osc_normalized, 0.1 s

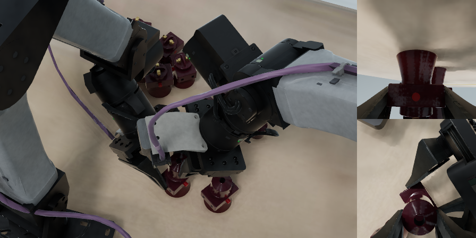R 130 57 96, -19 43 -88, 89 46 3, 28. L 132 74 44, -38 -62 -68, 86 -50 -2, 47. Camera -117 2 711, 45 12 -89, 25 -97 0

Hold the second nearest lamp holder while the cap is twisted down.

[0.000, 0.002, -0.018, -0.010, 0.005, 0.000, 1.00, 0.000, 0.000, 0.002, 0.000, 0.000, 0.008, 0.97]
